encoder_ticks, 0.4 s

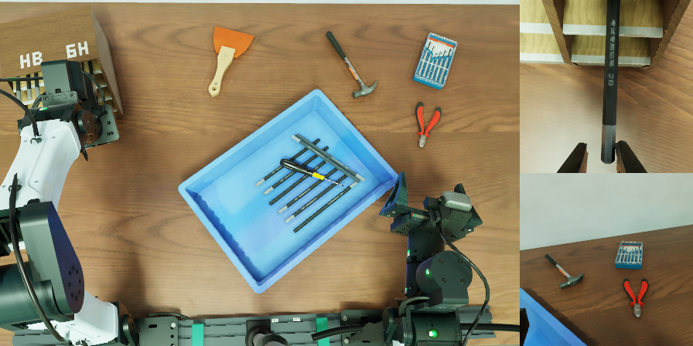R joints -2 0 0 -6 10 7, 236 -293 177, 97 -20 -12, -21 -97 -10, 99. L joints 6 99 65 -32 -2 -6, 393 310 89, 38 10 -92, 25 -97 -1, 18. Camera 30 30 885, 32 -4 -95, -3 -100 3
2028,2049,2053,1981,2159,2124,99,2119,3177,2788,1686,2028,1980,18

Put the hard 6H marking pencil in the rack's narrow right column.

2028,2049,2053,1981,2159,2124,99,2124,3213,2832,1679,2036,1987,0
